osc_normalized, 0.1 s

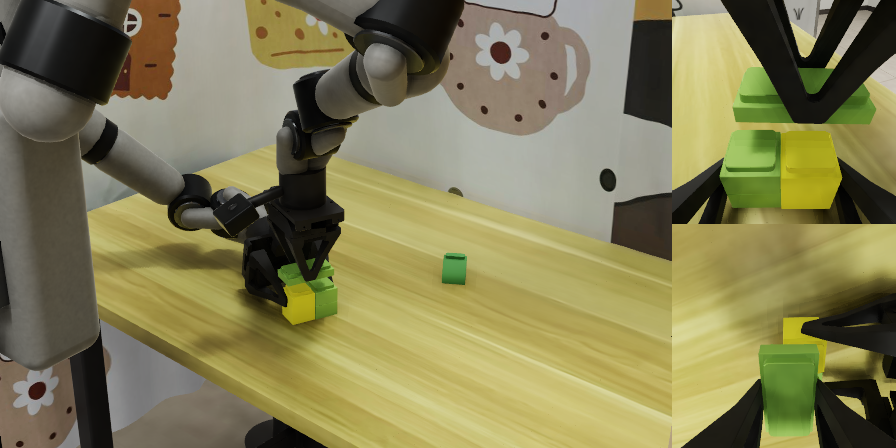R 326 -100 78, 1 0 -100, 41 91 1, 31. L 347 -84 27, -39 -89 -24, -91 41 0, 63. Camera -566 -865 685, 71 57 -42, 63 -78 0

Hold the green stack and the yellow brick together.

[0.017, 0.005, -0.018, 0.000, 0.000, 0.000, 1.00, 0.000, 0.000, 0.000, 0.000, 0.000, 0.000, -0.36]
